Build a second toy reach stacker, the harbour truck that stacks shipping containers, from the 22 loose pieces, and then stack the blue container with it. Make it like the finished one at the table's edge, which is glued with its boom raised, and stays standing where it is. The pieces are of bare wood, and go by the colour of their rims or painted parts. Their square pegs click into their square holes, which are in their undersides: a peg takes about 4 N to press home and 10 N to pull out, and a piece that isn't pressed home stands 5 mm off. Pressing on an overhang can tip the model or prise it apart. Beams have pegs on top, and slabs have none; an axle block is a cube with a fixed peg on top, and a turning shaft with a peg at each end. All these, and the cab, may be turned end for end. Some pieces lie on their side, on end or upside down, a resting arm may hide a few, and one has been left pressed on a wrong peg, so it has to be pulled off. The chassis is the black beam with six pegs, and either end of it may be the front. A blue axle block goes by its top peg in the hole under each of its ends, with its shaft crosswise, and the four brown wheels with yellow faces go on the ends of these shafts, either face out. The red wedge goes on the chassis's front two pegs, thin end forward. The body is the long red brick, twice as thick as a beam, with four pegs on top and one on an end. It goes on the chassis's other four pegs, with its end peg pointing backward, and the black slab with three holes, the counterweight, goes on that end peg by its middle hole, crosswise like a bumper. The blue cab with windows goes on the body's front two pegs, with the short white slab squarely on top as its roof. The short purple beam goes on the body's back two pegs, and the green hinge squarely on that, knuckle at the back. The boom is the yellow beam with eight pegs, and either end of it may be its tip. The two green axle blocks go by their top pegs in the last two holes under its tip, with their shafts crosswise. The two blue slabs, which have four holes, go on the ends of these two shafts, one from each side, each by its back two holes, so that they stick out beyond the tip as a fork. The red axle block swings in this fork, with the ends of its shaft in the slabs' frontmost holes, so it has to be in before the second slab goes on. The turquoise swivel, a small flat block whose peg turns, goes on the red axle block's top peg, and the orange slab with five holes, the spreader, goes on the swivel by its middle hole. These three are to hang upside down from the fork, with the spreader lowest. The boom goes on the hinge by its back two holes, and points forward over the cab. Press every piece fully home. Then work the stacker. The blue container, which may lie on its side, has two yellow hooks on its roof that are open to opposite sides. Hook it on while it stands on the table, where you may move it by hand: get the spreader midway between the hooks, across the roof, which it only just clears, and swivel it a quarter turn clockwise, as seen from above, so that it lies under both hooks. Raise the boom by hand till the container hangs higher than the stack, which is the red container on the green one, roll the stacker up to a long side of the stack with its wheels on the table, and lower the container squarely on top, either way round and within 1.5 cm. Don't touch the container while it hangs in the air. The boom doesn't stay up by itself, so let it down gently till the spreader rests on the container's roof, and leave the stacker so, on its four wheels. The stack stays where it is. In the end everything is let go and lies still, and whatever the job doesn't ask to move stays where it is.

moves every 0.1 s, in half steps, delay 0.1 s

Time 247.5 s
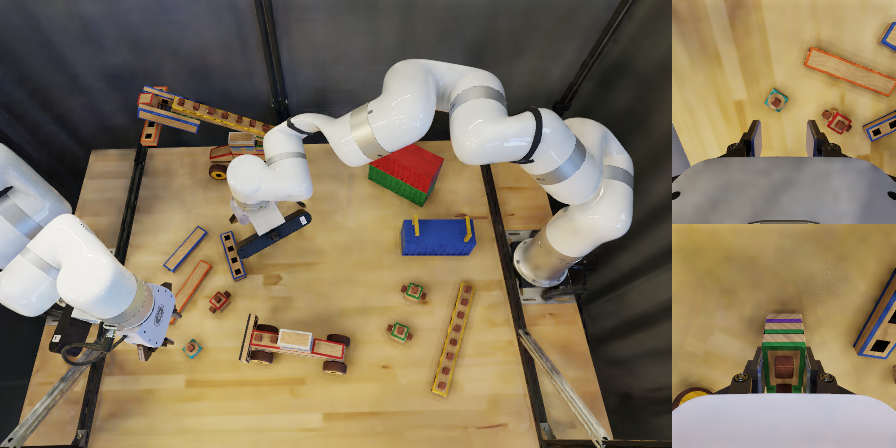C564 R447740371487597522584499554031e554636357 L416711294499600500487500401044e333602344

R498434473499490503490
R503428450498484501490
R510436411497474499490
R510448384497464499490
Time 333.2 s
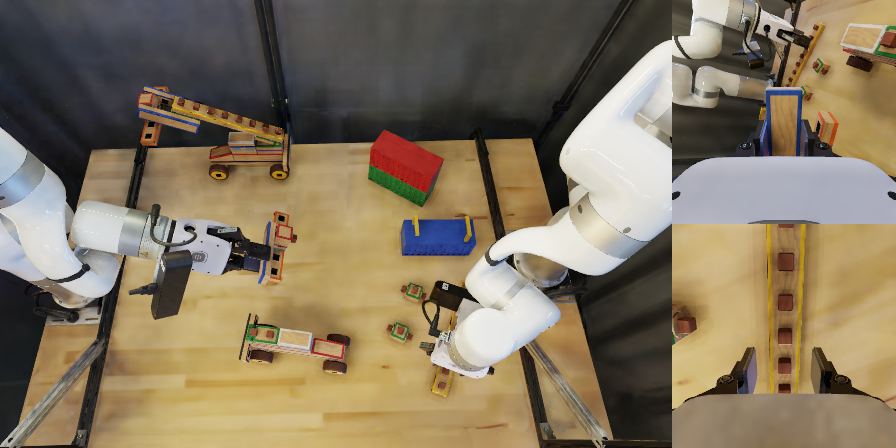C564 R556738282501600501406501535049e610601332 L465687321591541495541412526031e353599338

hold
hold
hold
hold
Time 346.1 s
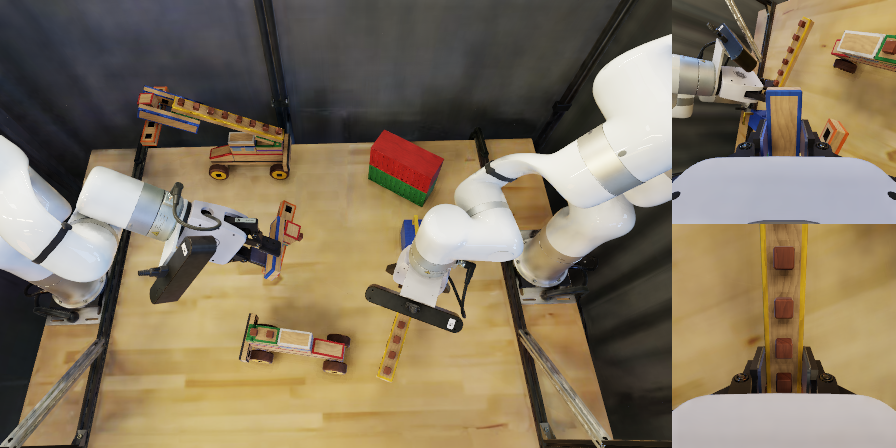C564 R537727319496600498594503466031e623600338 L469681321581558489559423523031e337601344

R402436479491488543490
R401438482492488545490
R402440479492488545490
R403444481492490542490
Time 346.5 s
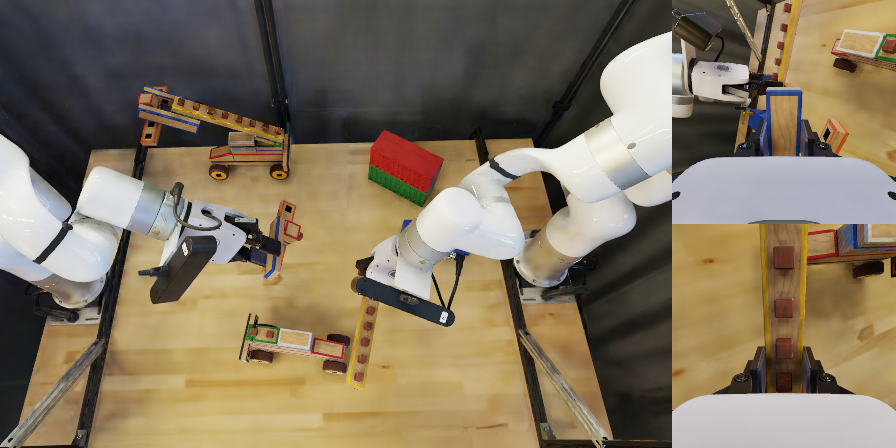C564 R512710313459591488590537476031e625600340 L469682321581558490559423524031e337601344

R419456485494490534490
R435466492496494528490
R444472496495496524490
R451476499497498518490
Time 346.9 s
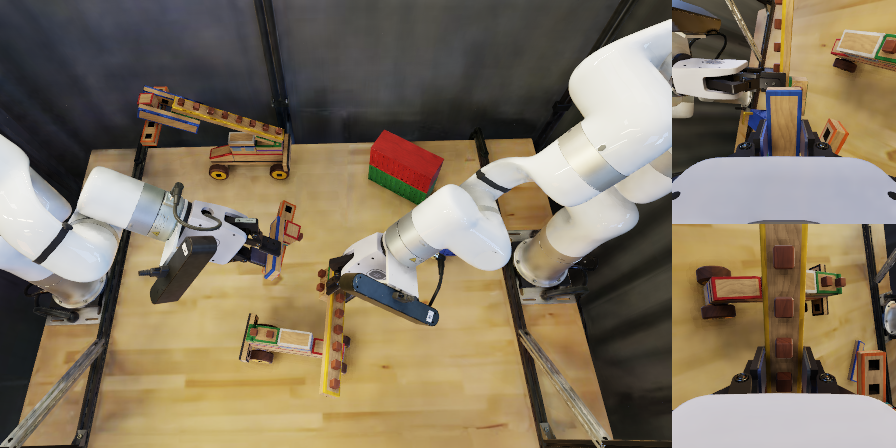C564 R496700308439576480579559481031e616600342 L469682321581558489559423524031e337601344

R457480514498502515490
R466484513498502513490
R480496521499504505490
R491500517
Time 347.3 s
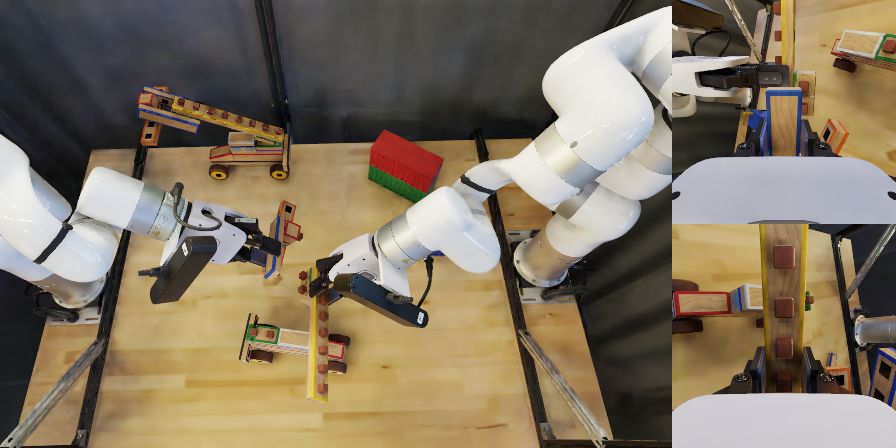C564 R489696307431569477572567482031e610600345 L469682321581558489559423524031e337601344

R497500507
hold
hold
L513530499499504514490
L527562498499508526490
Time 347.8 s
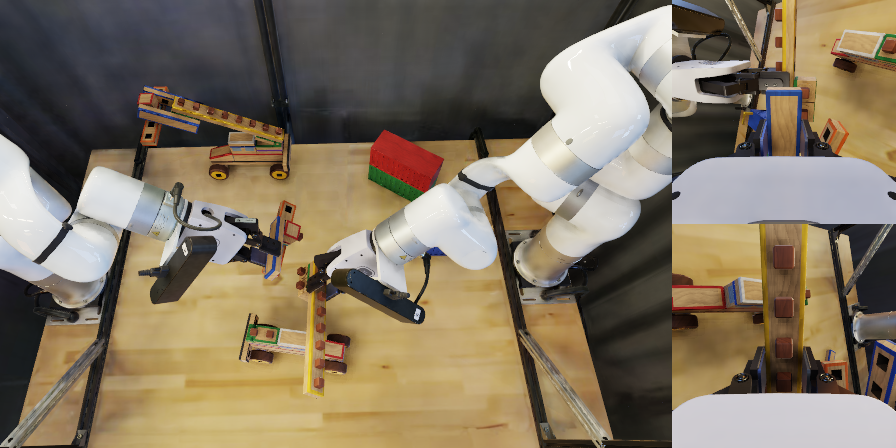C564 R488696309431569478572567481031e609600345 L469683320579560488561424523031e338601344

L535556505501502518490
L533546508501498509490
L522530510
L515518521
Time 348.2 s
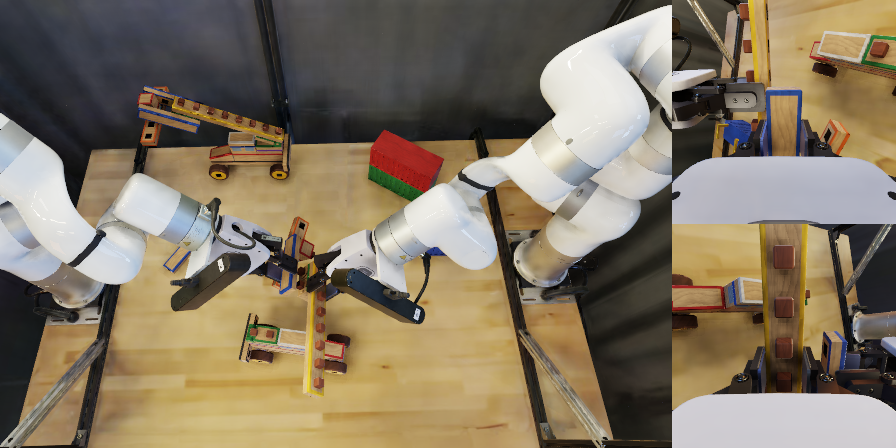C564 R488696309431569478572567481031e609600345 L475692317572568485570431520031e349600342

L508506509
L501504506
hold
hold
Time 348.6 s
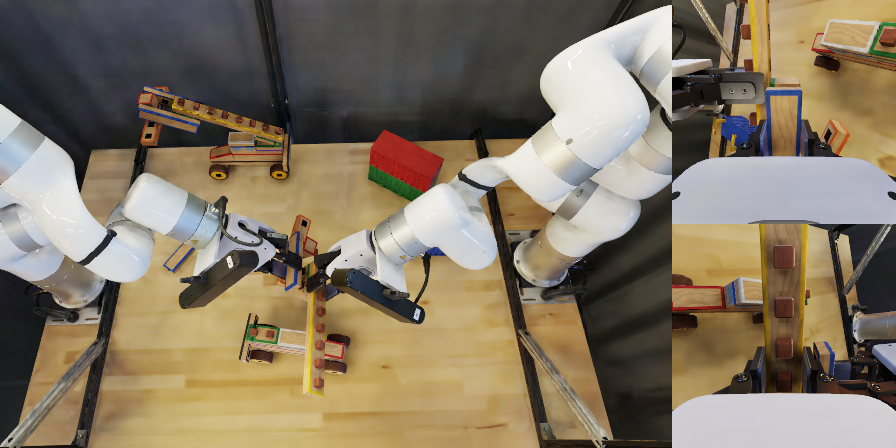C564 R488696309431569478572567481031e609600345 L477695320572569486570431521031e352600343

hold
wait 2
L500502500497504499490
L502502499
L503504510
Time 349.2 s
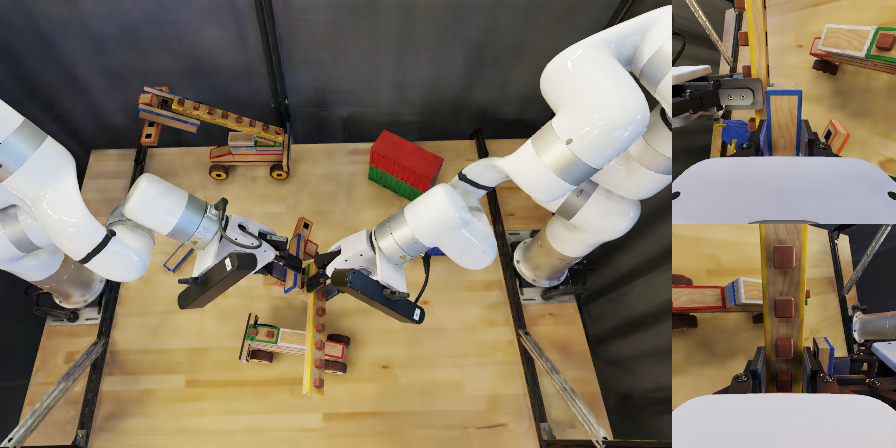C564 R488696309431569478572567481031e609600345 L477695319571568485570431520031e352601344

L507506496
L507510496
L504508502
L501504502
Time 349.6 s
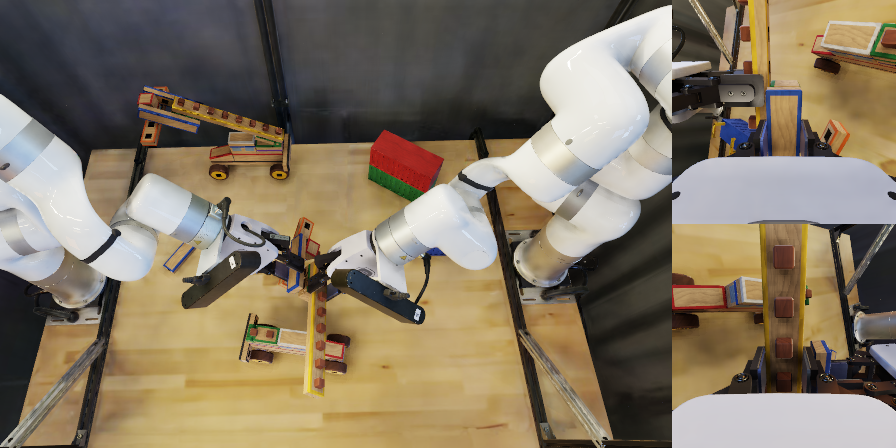C564 R488696309431569478572566481031e609600345 L478696319572568485570431521031e354601345

R497496499
hold
hold
hold
hold
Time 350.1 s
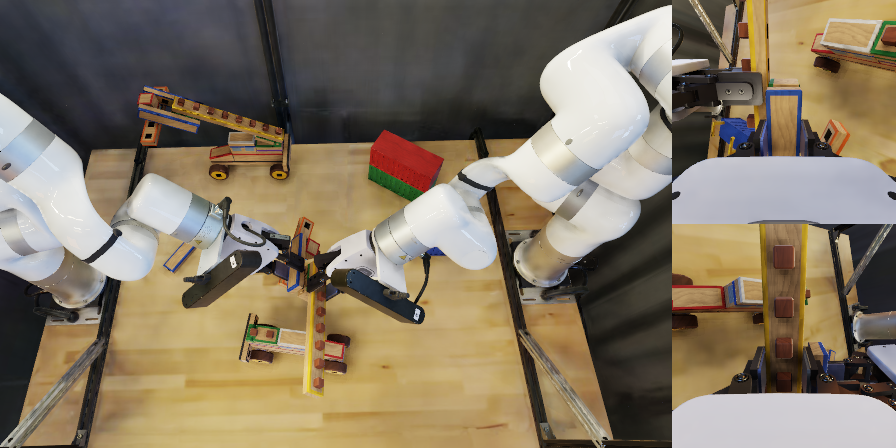C564 R488695309431569478572567481031e609600345 L478696319571568485570432521031e354601345

R504502500
R504502500
hold
hold
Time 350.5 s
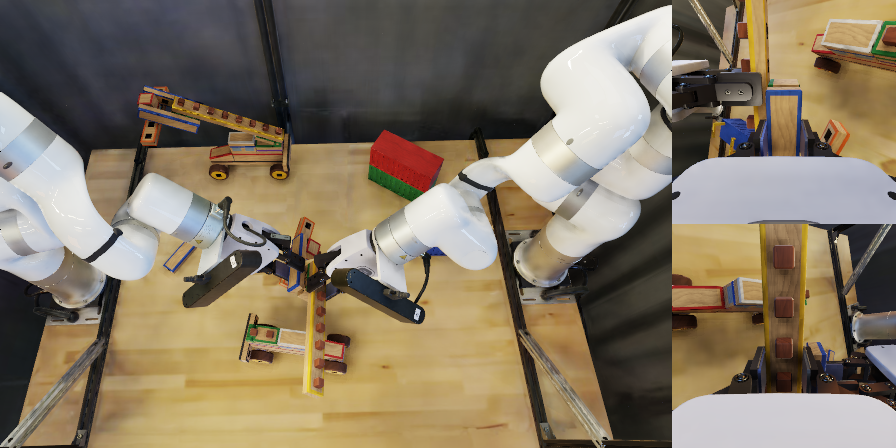C564 R488695309431569478572567481031e609600345 L478696319572568484570431521031e355601345

hold
L504506500
L510510497
L510512501502498499490
R497498502 L508512502
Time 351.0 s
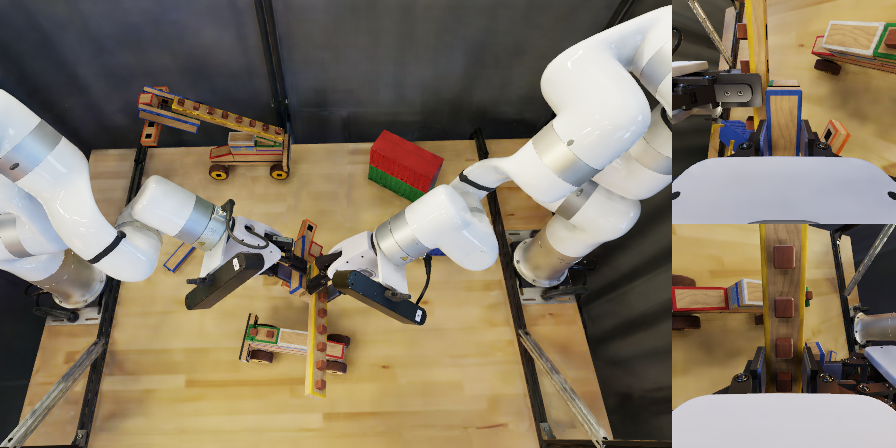C564 R489696308431569478573566482031e609600345 L479697318572568484570431521031e357601345

R495496503 L505510501
R494496506 L504508502
R495494503 L503506501
R493492504 L503506501
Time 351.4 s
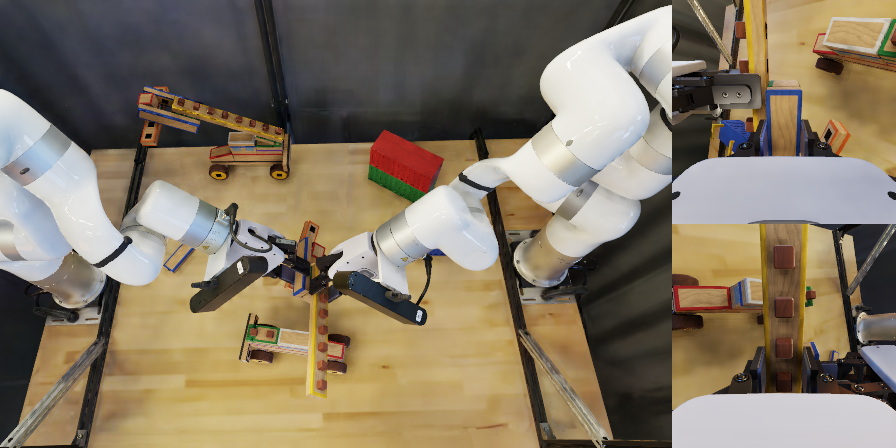C564 R489697308432570478573566482031e609600345 L480699318572568485569431521031e359602345

R492490502
R492488502
R490488503
R491488501
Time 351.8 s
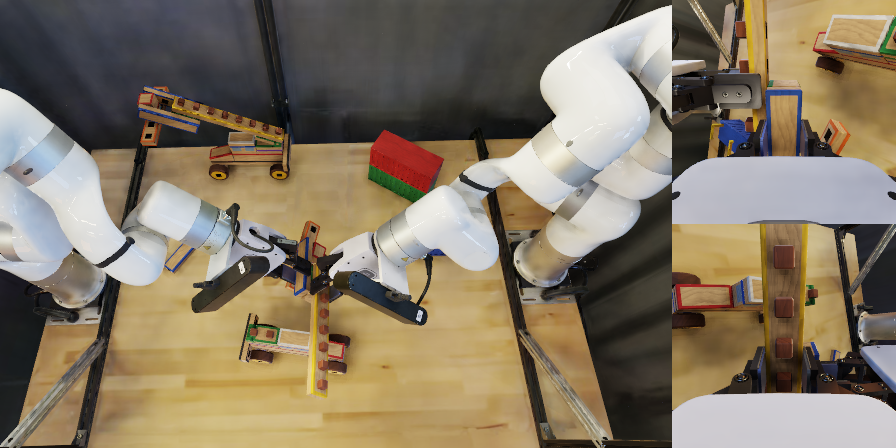C564 R489697308432570478573566482031e609600345 L481700319572568485569431521031e360602345

R492488502
R491488501
R491488501
R491488501
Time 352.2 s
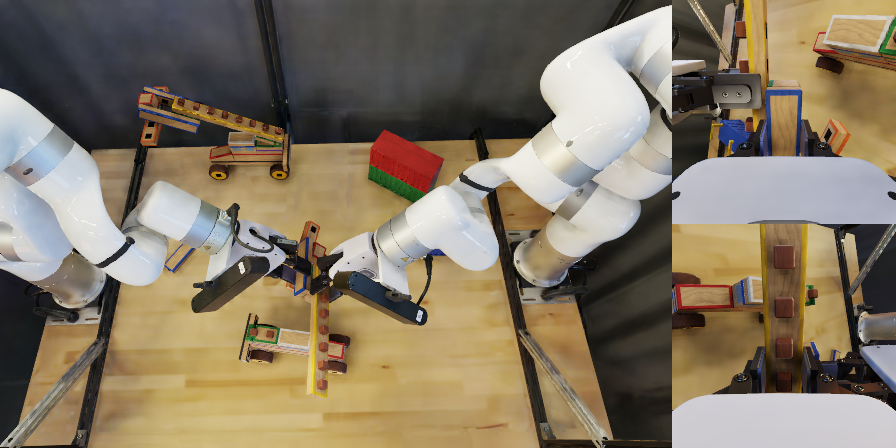C564 R489697308432570478573566482031e609600345 L481700319572568485569431521031e360602345

R491488501 L499500498501500497490
R491488501 L499500498501498495490
R492488502
R490490503
R492490502
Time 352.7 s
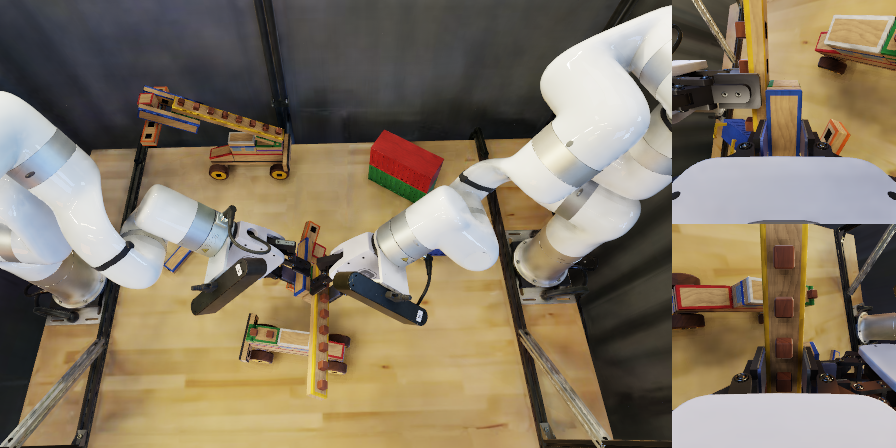C564 R489697308432570478573566482031e609600345 L481700318574566486567429521031e361602345

R490488503
R492488502
R492488502
R492488502
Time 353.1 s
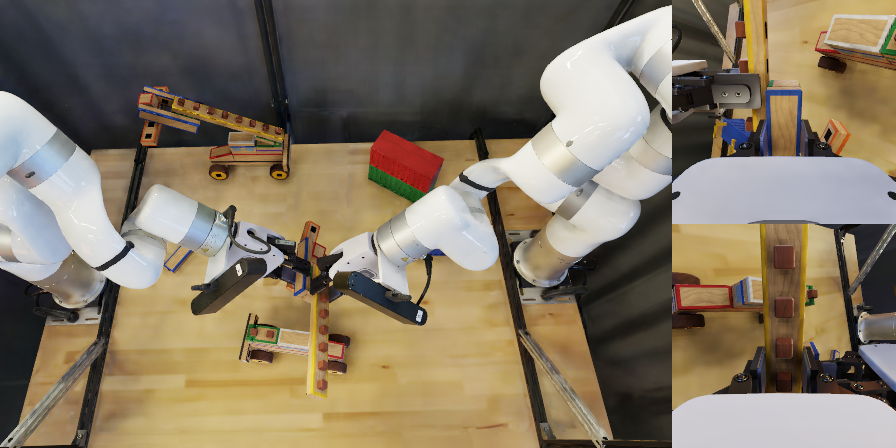C564 R489697308432570478573566482031e609600345 L481700318574566486567429521031e361602345

R492488502
R492488502
R492488502
R492488502 L496494500
R492490502 L490486503498502501490
R493492500 L492486498
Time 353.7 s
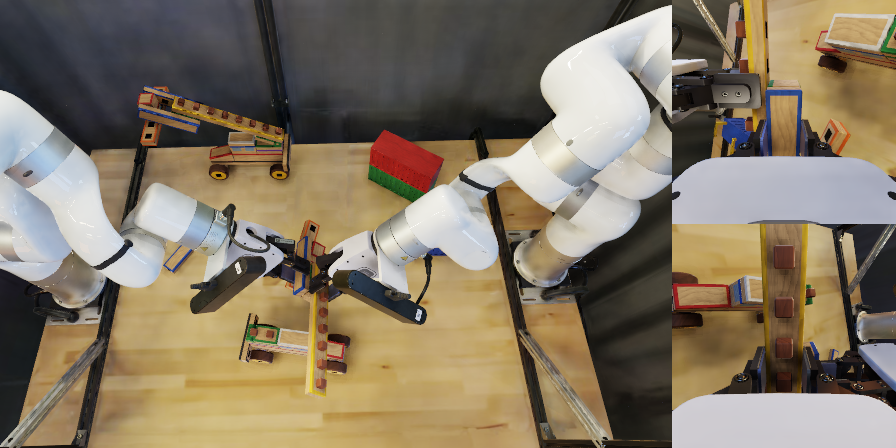C564 R489696309431569478573566481031e609600345 L480699319574566486567429521031e360602345

R498496497 L495488496
L498494497
R502504496 L500498496
R502504499
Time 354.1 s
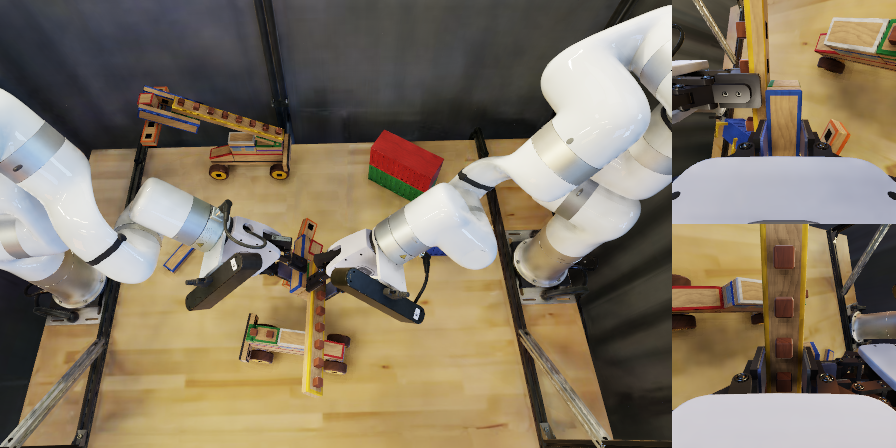C564 R488695309430568478572567481031e609600345 L479697319573566485568430521031e357602346

R503504501
R501504502
hold
hold
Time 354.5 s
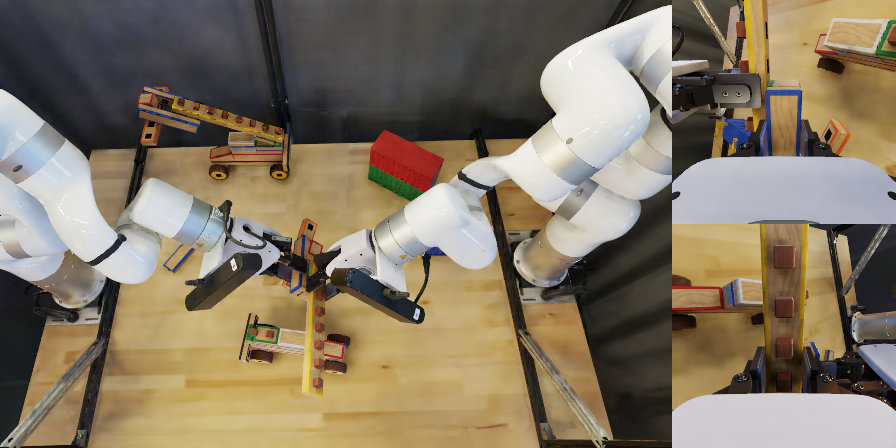C564 R488695309430568478572567481031e609600345 L479697319573566485568430521031e357602346

hold
L503500501500500500514
L504502500500500500514
L503502501500500500510
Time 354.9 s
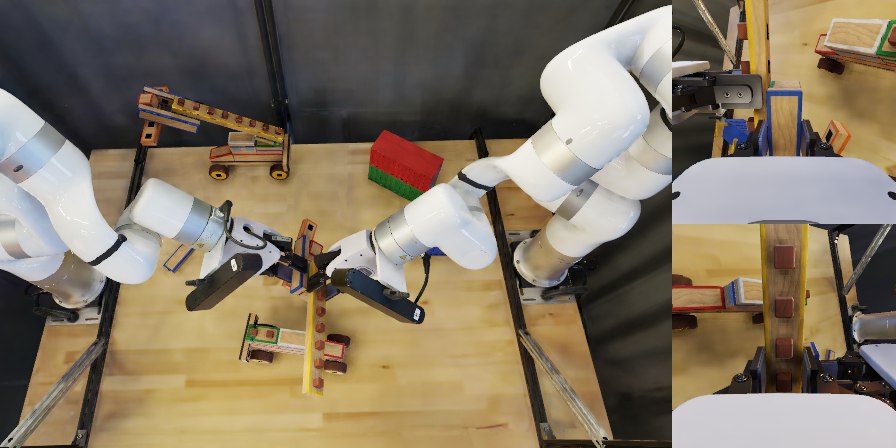C564 R488696309431569478572567481031e609600345 L479697319573566485568430521037e357602346

L502504503
L495496503
L487488505
L474482499501502502500
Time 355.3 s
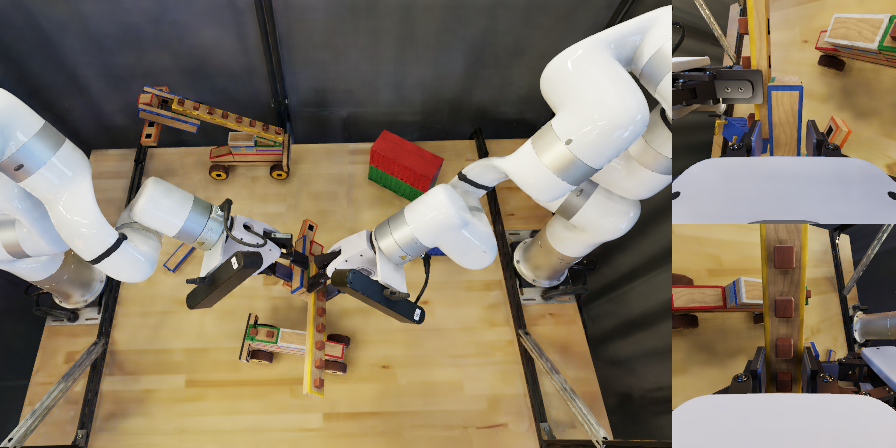C564 R488696309431569478572567481031e609600345 L479697320573566486568430522043e356601346

L465478495
L457482491505508504506
L452492494509510507506
L445506498512514509500
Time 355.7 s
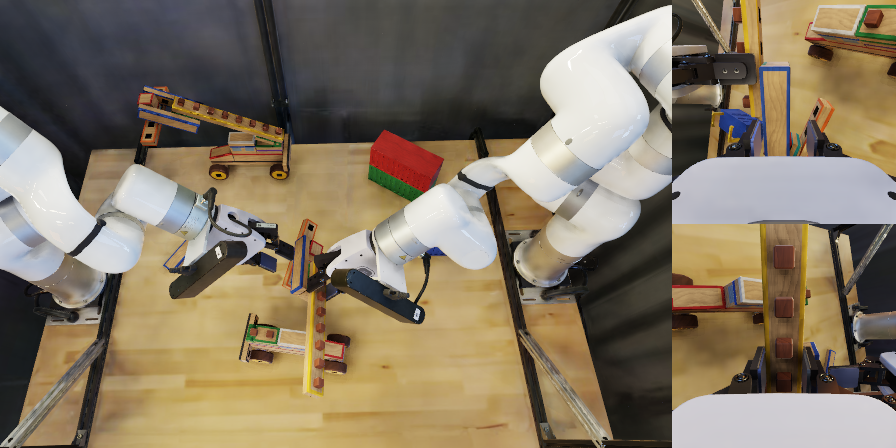C564 R488696309431569478572567481031e609600345 L471695324571569487570432519046e345600344

L437520507514516515500
L421538524519520521500
L409552531524524525500
L403560537522524529500
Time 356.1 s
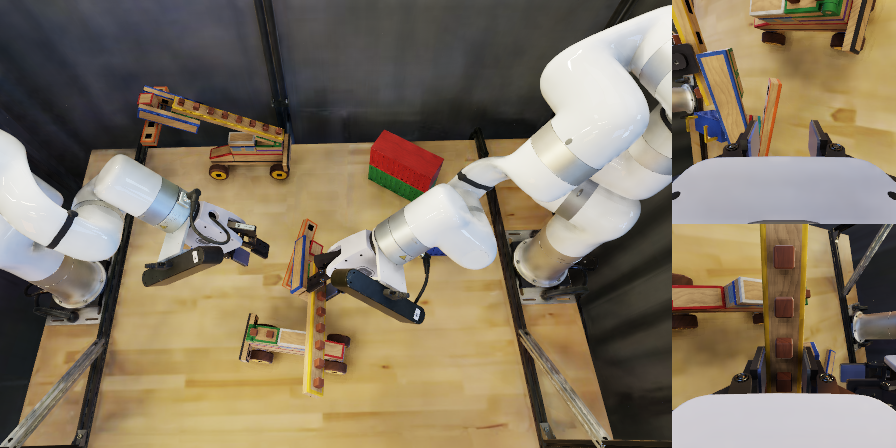C564 R488696309431569478572567481031e609600345 L455702329558580488581441501049e331601338

L405560540522526529500
L405560545520524530500
L403560544517524532500
L405560545514526531500
